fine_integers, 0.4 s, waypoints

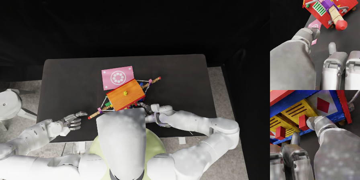R 348 -49 81, 76 63 -17, 65 -72 25, 26, tips -41 -75 199, -37 -107 197, -20 -74 103, 1 -77 96, 20 -84 87. L 306 263 95, 30 -95 0, 1 0 -100, 29, tips -46 74 199, -43 111 199, -20 74 102, 0 76 96, 18 82 86. Camera 58 -20 1217, 33 -2 -94, -3 -100 1
34799,-4871,8095,-19684,-10022,-18174,2595,-4103,-7527,19908,-3744,-10685,19730,-1978,-7427,10269,89,-7706,9634,2016,-8410,8678,30630,26263,9477,-3108,20510,-20600,2934,-4560,7351,19915,-4288,11076,19889,-1967,7381,10155,17,7573,9630,1763,8180,8606

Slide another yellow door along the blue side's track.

34613,-4464,8095,-19670,-10005,-18163,2776,-4073,-7623,19869,-3705,-10572,19683,-1970,-7413,10284,88,-7707,9633,2016,-8410,8677,30726,26206,9436,-3134,20517,-20596,3166,-4518,7444,19879,-4278,11049,19879,-1962,7372,10164,18,7572,9631,1763,8180,8606
